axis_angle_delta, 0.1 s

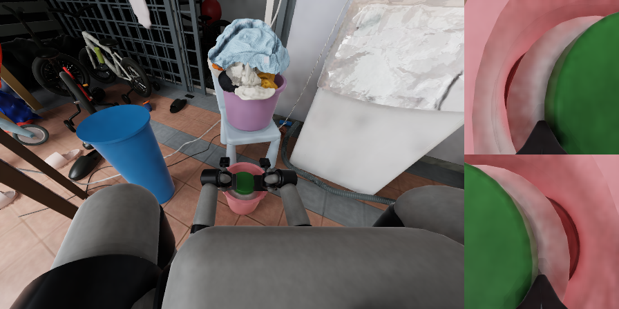R 475 -65 184, 45 23 -86, 12 -97 -20, 0. L 475 69 189, 47 -25 -85, -11 -97 22, 0. Base. Camera 62 59 827, 69 0 -73, 1 -100 0

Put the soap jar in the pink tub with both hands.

right position: 0.6 1.5 0.3; rotation: 0.34 0.94 0.09 4.4
left position: 0.5 -0.6 -0.2; rotation: -0.11 0.99 0.00 4.5
